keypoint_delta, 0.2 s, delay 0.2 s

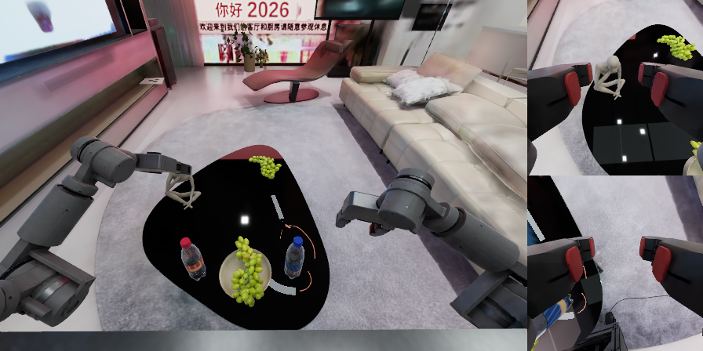R 363 695 504, 13 90 41, 95 0 -31, 106. L -387 584 714, 1 71 71, 99 6 -8, 106. Base. Camera 842, 0 65 76, 100 0 0

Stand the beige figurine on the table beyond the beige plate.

L503500518486500510486500490 B500500499
